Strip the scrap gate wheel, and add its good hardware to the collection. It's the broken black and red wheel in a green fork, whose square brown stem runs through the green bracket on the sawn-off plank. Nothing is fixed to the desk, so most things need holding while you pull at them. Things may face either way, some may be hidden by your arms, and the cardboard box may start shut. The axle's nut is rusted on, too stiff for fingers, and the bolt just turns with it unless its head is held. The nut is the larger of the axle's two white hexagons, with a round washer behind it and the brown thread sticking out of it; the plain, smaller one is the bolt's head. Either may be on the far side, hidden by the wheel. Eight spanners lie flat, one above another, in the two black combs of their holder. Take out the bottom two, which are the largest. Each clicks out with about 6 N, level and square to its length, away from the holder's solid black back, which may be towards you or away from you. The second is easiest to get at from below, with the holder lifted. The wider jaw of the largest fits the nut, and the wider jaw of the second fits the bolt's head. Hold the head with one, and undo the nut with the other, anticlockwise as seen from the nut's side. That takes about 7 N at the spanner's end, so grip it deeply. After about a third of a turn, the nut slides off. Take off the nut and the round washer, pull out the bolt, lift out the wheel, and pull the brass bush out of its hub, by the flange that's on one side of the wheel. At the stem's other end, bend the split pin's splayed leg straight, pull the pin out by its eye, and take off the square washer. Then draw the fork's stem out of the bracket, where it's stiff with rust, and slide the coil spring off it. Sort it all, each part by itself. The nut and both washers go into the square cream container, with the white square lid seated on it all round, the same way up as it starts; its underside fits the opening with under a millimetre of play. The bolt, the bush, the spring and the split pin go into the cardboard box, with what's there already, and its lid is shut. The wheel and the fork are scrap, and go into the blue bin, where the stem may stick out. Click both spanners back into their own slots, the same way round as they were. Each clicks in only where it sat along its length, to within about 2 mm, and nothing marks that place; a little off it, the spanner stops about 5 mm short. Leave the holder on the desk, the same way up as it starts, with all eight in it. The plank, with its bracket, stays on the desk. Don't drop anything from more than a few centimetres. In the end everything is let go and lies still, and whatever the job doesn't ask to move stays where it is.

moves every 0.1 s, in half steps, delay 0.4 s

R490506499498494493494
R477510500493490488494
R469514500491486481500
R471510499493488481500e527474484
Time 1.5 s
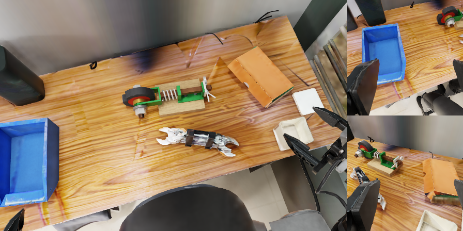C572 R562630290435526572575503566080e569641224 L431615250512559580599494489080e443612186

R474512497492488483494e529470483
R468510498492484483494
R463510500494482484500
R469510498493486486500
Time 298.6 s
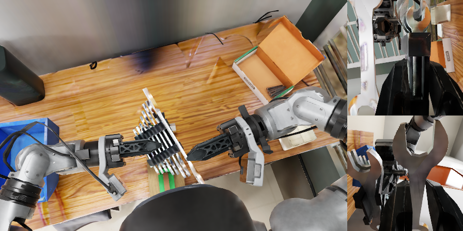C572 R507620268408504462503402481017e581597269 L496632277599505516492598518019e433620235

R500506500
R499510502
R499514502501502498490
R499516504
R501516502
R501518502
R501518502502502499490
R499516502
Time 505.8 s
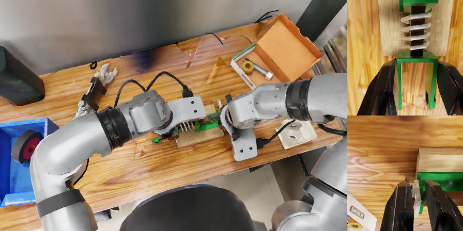C572 R533665297497598518404502472022e564585281 L501664296522597504525498403038e460601267

R493500496
R493500496
R493500496
R493492494 L501500498500506500490
R495482495 L501500496500510500490
R498474493 L502500494500516500490
R498472493 L502500492500516500490
R500474492 L504500493500516500490
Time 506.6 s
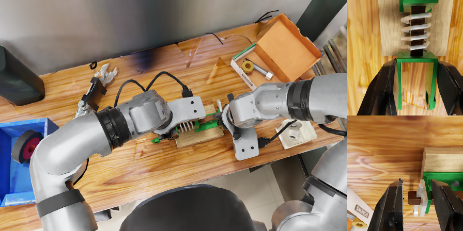C572 R534664297498598518404503473030e564585280 L501664296522597503525498403038e460601266

R499476496 L504500493500516500490
R501478498 L504500493500514500490
R500480500 L504500493498514499490
R495482495 L506500491499512498490
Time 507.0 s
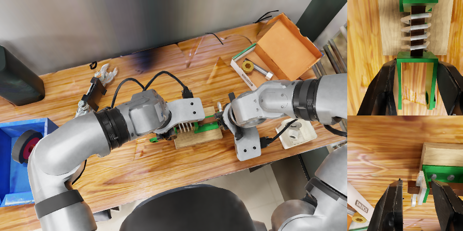C572 R533661296496598518404502471030e566583279 L500664296521598503519498402038e460600266

R493482494 L506500491499512498490
R493484494 L508500492499512498490
R493486494 L510500492499512498490
R495488495497502503500 L511500490499516498490
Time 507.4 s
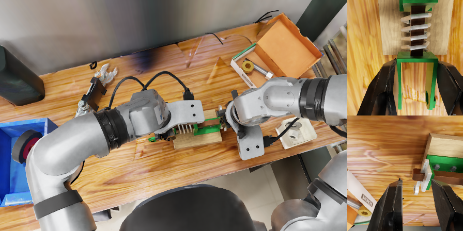C572 R534657296498598519404503472030e567581277 L500664295521598501513498401038e460599266

R493486496493506502500 L509500488499520498490
R493486496491508502500 L510500486499524498490
R494484500493510502500 L510500486499524498490
R494486500493508502500 L510500486499526498490
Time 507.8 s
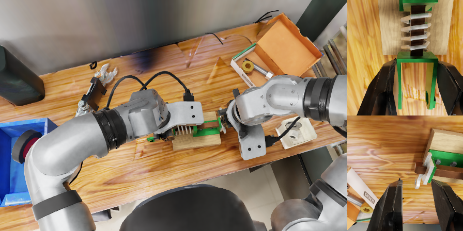C572 R535655296498598518404503472030e568580276 L500664295521598500509498400038e459599266

R494490500495504503500 L509500488499518498490
R496494501487516501500 L510500486499524498490
R495494503479526501500 L510500484497528497490
R495496503471536500495 L510500486497524497490
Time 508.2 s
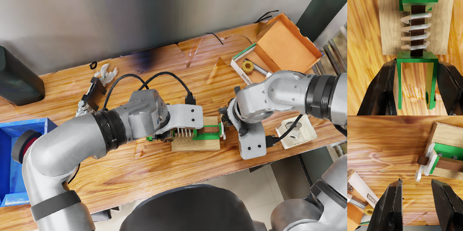C572 R535653295499599514403502477030e567579276 L500664294520598498499498400038e459598266

R498498501468540502495 L509500488499516498490
R498500499467540501500 L508500492499508498490
R498498501468540502500 L508500492499506498490
R495496503477530502500 L508500492499506498490
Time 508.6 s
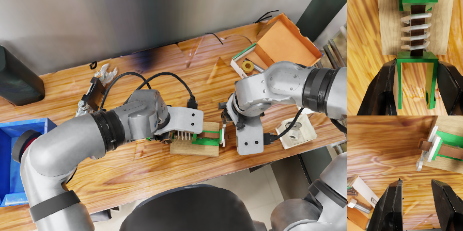C572 R534652295500600506401501487029e566579277 L500664293520598496488498401038e459598266

R493494502487520503500 L508500492499506498490
R493496502493508502500 L510500494499506498490
R496498501 L510500494
R496498501 L508500494
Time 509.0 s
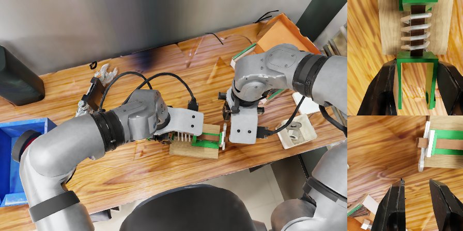C572 R535652295502599488400503509026e562581280 L500664292520598495485498401038e459598266

R494498500 L510500492
R494498500 L510500492
R496498501 L510500492
R496498501 L508500492
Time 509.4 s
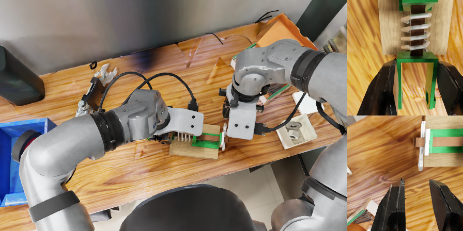C572 R534652295501599483401503514026e561582281 L500664292520598495485498401038e459598266

R495498503 L510500492
R495498503 L510500494
R495498503 L508500494
R494498500 L508500494
R494498500 L508500492
R496498501 L508500494
R496500501 L508500494
R496500501 L508500494
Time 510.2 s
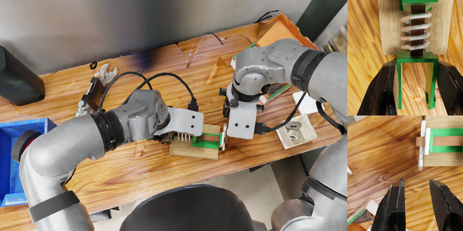C572 R534652295501599483401503514026e561582281 L500664292520598495485498401038e459598266

R496500501 L508500494
R496498501 L508500494
R496498501 L508500494
L507500496
L505500497
L505500497
L505500497
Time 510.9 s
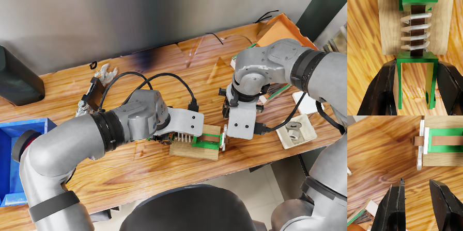C572 R534652295501599483401503514026e561582281 L500664292520598495484498401038e459598266

L505500497
L505500497
L505500497
R498510499 L504500499
R497520497 L502500499
R499526496
R502526494498498499500 L502500501
R500524494 L500500500
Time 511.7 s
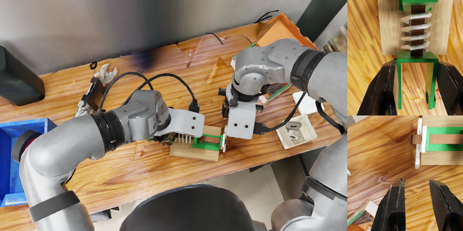C572 R534652295500599483401503514026e561582281 L500664292520598494483498401038e459598266

R499522496
R498518499
R500518500
R500516500e505516503
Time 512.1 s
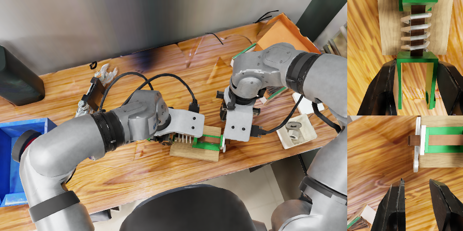C572 R533655295500598482401502515026e560583282 L501664292520598494483498402038e459598266

R500512500500498500500
R500510500
R501508502
R502510499
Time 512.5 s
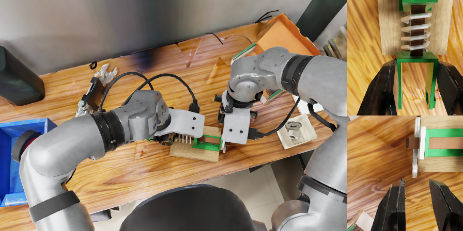C572 R533659294499598481401502514026e559585283 L501664292520598494482498402038e459598266

R501512498
R501512498
R501514496
R501514496
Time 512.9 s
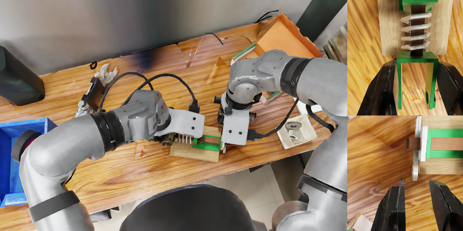C572 R533660294499598481401502514026e560587283 L501664292521598494482498402038e459598266

R501514496
R501512496
R501512496
R501510496
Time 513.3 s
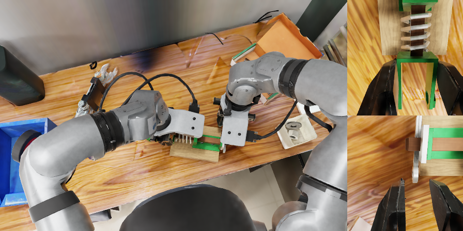C572 R533662294499598482401502514026e560587284 L501664292521598494482498402038e459598266

R501506498
hold
R501502496
hold
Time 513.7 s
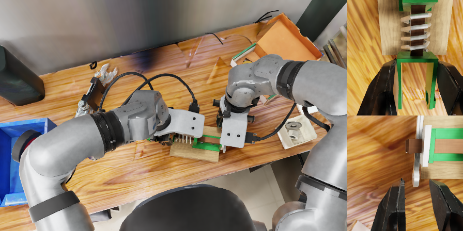C572 R532664293499598482401502514026e559588284 L501664292521598494482498402038e459598266

R502502499
R501502496
R503502497
R503502497
R501502496
R501502496
R501502496
R503502497
R503502497
R501502496
R501502496
R501502496
R501502496
R501502496
hold
R502502499500500500495
R502500501500500500495
R502500501499500502495
R502500501500500500495
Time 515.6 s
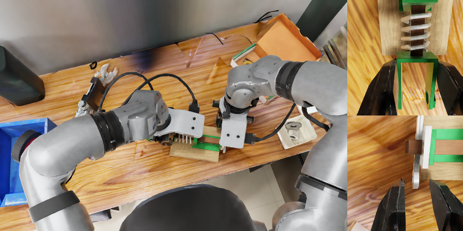C572 R532664293499598482401502514026e559589284 L501664291521598494482498402038e459598266

R502500501500500500495
R501500502502502501495
R499498502502502501495
R499498502500500500495
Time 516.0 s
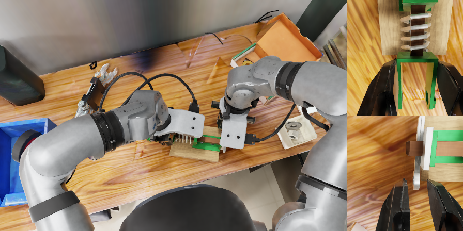C572 R532665293499598481401502513020e559589284 L501664291521598494482498402038e459598266

R499498502500500500495
R501498502500500500495
R499498502500500500495
R499498502500500500495
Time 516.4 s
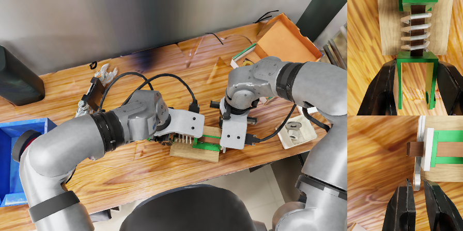C572 R533665293499598482401502514013e559589284 L501664291521598494482498402038e459598266

hold
hold
R499498502500500500508
hold
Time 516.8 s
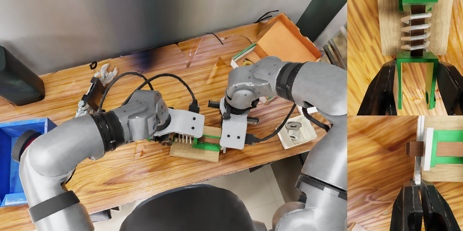C572 R532665293499598482401502513005e559589284 L501664291521598494482498402038e459598266

hold
hold
hold
R500498506
R500498508
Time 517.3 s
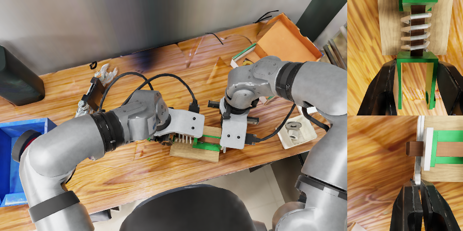C572 R532665293499598481401502513005e559589284 L501664292521598494482498402038e459598266

R502498515
R502500517
R502500517
R502502515
R502500515
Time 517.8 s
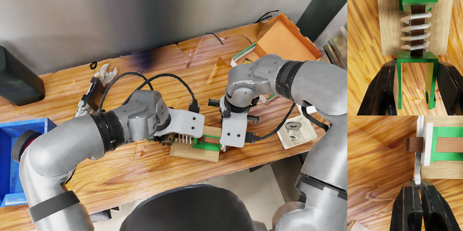C572 R533664294499598482401502513005e559589284 L501664291521598494482498402038e459598266

R503500513
R501500511
R502502509
R499502510
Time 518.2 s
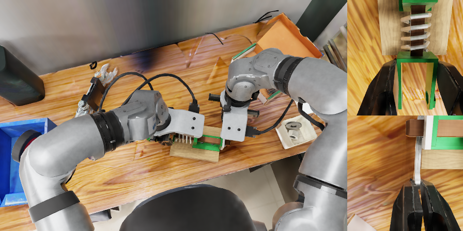C572 R533664297499598482401502513005e558590285 L501664291521598494482498402038e459598266

R501502511
R502502509
R502500509
R500502506
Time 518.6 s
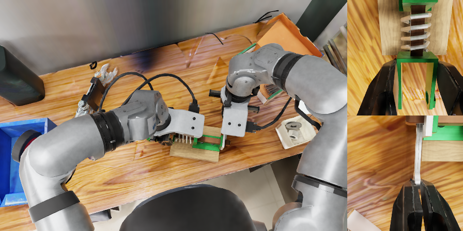C572 R533664299499598482401502513005e557591286 L501664291521598494482498402038e459598266

R500502506
R502502507
R502502509
R502502509
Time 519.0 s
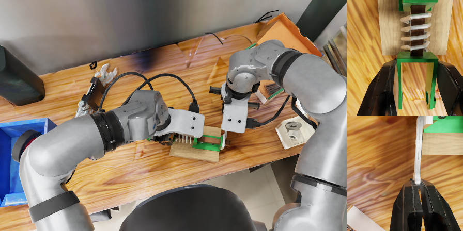C572 R534664301499598482401502513005e556592286 L501664291521598494482498402038e459598266

R501502511
R502500507
hold
hold
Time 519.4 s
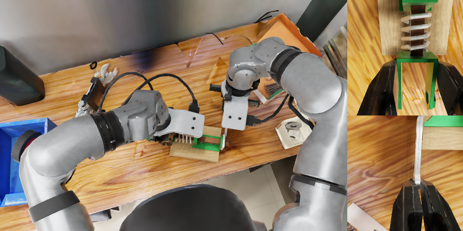C572 R534664303499598482401502513005e555593287 L501664291521598494482498402038e459598266

hold
hold
R502460501
R502420501
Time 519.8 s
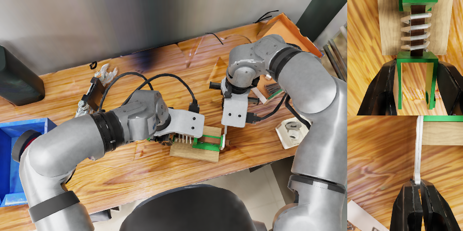C572 R534664304499598482401502513005e554594287 L501664291521598494482498402038e459598266

R509426506504498499500
R516464509505494497500
R525490515508492494500
R527490524512492493500
R526488528514492493500
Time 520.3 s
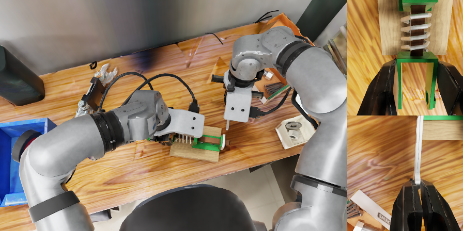C572 R534656305499599484401501514005e556590286 L501664291521598494482498402038e459598266

R519490524511494497500
R519492524511492497500
R522494527512492495500
R528498528512492493500
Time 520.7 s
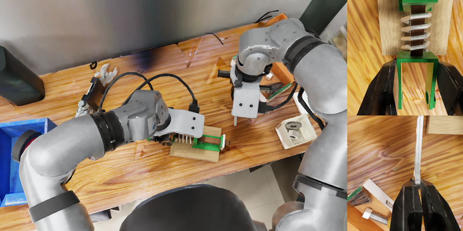C572 R538653307502599487401504510005e557588285 L501664291521598494482498402038e459598266

R528500528512494493500
R526500526512492493500
R526500528512492493500
R523500523510492494500
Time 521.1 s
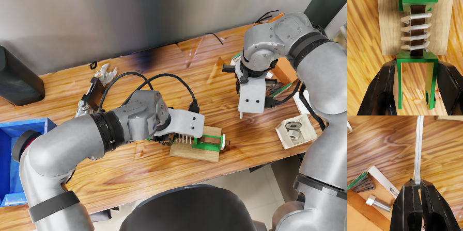C572 R541652311504600494400505506005e557588285 L501664291521598494482498402038e459598266

R525500523510494492500
R523500523510492492500
R526502526512492493500
R530502527512492493500
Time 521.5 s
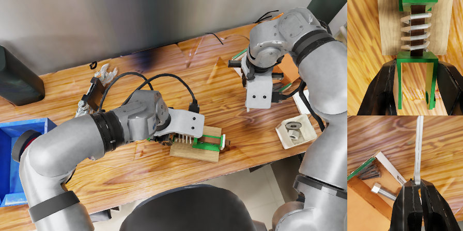C572 R545652316507600501400507503005e557589285 L501664291521598494482498402038e459598266

R528500526512492493500
R530498527513494491500
R527498524510494492500
R521500516508496494500
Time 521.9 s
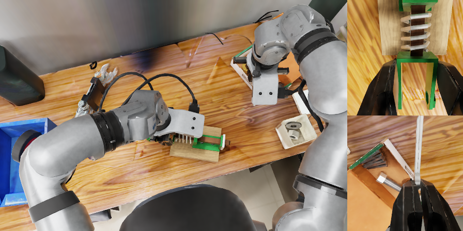C572 R548652320509599507400509499005e557589285 L501664291521598494482498402038e459598266

R521500516508498494500
R515502512505496495500
R519500515507496496500
R521500516508496494500
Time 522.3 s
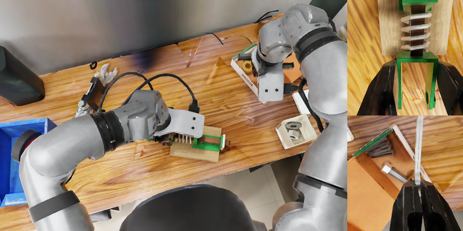C572 R552652323511598513401512496005e557589285 L501664291521598494482498402038e459598266

R517500515507496496500
R517500515506496493500
R515500512505498495500
R517500513505498495500
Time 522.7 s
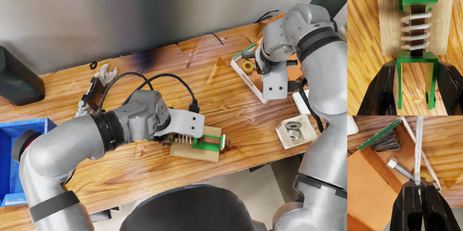C572 R554652325512598517401513495005e557589285 L501664291521598494482498402038e459598266

R516502510505498495500
R520500511506498493500
R517500513505498495500
R516500510503496495500
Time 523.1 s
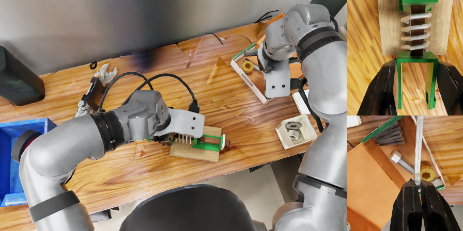C572 R555652327512597520401514493005e557590285 L501664291521598494482498402038e459598266

R518500511504498493500
R518500509504498493500
R518500509506498493500
R518502511506498493500
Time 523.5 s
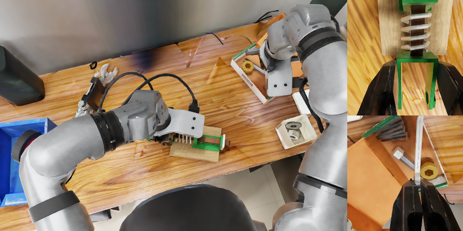C572 R557652329512597523401515492005e557590285 L501664291521598494482498402038e459598266

R516502509503498495500
R513502506502498494500
R512500503502498494500
R510502501
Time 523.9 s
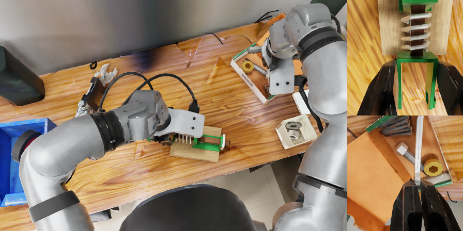C572 R558652330513596525402516492005e557590285 L501664291521598494482498402038e459598266

R510502501
R510500503
R510500501
R510500501
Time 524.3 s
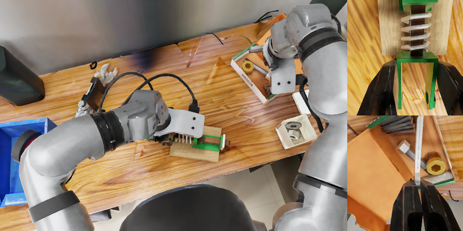C572 R558652331513596526402516491005e557590285 L501664291521598494482498402038e459598266

R510500501
R510500503
R510500503
R510500503
R510500503
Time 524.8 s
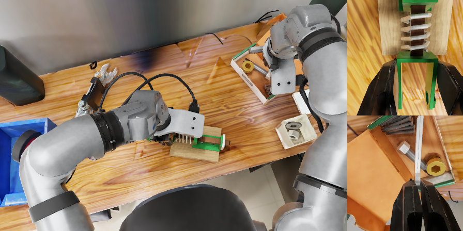C572 R559652331514596526402517491005e557590285 L501664291521598494482498402038e459598266

R510500503
R508500502
R508500502
R508500502
R506500502
R506500502
R506500502
R506500502
R506500502
R506500502
R506500502
R506500502
R506500502
R508510502
R509520505
R509526506
R509522506
R509520506
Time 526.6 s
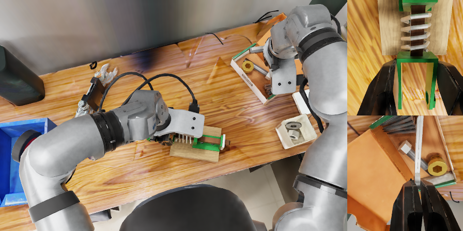C572 R559652331514595526402517491005e557590285 L501664291521598494482498402038e459598266

R509518506
R509518506
R511514507
R509512505
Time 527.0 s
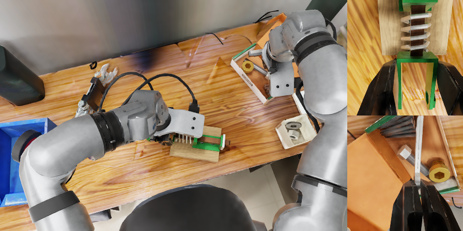C572 R560657331514596526402517491005e557593286 L501664291521598494482498402038e459598266

R507512504
R508512502
R506512502
R507510504
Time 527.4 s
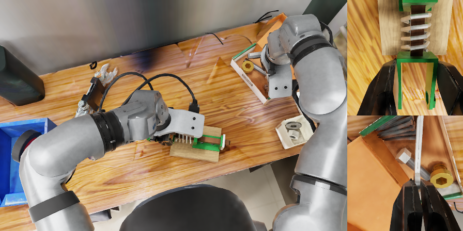C572 R560660332514596526402517491005e556595286 L501664291521598494482498402038e459598266

R505510503
R505510503
R510510503
R508510502
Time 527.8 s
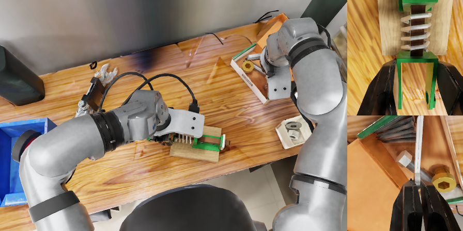C572 R560662332514595526402517491005e556596286 L501664291521598494482498402038e459598266

R508510502
R508510502
R508510502
R505506503
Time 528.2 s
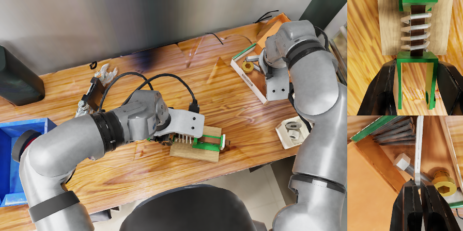C572 R560664332514596526402517491005e556597287 L501664291521598494482498402038e459598266

R505502503
R508500502
R508500502
R508500502
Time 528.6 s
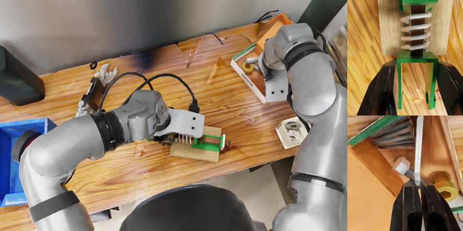C572 R560666332514596526402517491005e556598287 L501664291521598494482498402038e459598266

R508500502
R508500500
R508500500
R508500500
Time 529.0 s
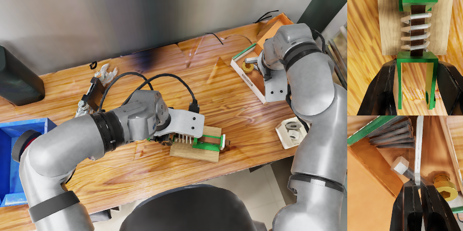C572 R560666332514595526402517491005e555599287 L501664291521598494482498402038e459598266

R508500500
R508500500
R508500500
R508500500
R508500500
R508500500
R508500500
R506500500
R504500499
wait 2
R502500501500500500514
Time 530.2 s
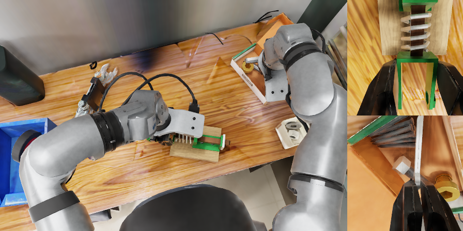C572 R560666332515595526402518491005e555599287 L501664291521598494482498402038e459598266

R502500501500500500512
R502500501500500500508
hold
hold
